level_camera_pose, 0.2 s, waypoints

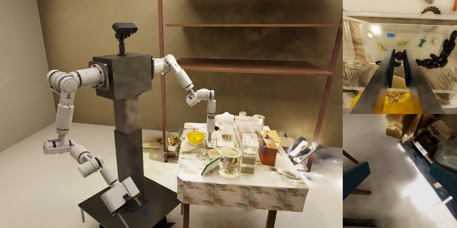R -149 815 854, 58 68 -44, -62 3 -79, 94. L 257 728 1478, 0 100 0, -13 0 -99, 12. Base. Camera 761, 0 34 94, 100 0 0
R463704464558568456438503421094 L564682620500600500487500401012 B500500500

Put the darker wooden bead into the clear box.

R463704464558569456438502421094 L564682620500600500487500401007
